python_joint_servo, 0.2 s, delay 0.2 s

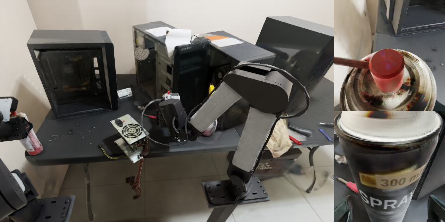R joints 46 95 27 38 43 19, 335 -127 91, 93 -1 -36, 0 -100 4, 74. L joints 39 47 22 -18 31 23, 245 401 124, 81 1 -59, 4 -100 4, 45. Camera -244 -3 566, 77 -15 -62, -14 -99 7
right.servo_j([0.803, 1.658, 0.478, 0.660, 0.742, 0.331])
right.gripper.move(0.074)
left.servo_j([0.688, 0.820, 0.384, -0.318, 0.533, 0.398])
left.gripper.move(0.045)

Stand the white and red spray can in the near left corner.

right.servo_j([0.757, 1.736, 0.507, 0.761, 0.700, 0.307])
left.servo_j([0.739, 0.826, 0.367, -0.264, 0.612, 0.451])
left.gripper.move(0.000)
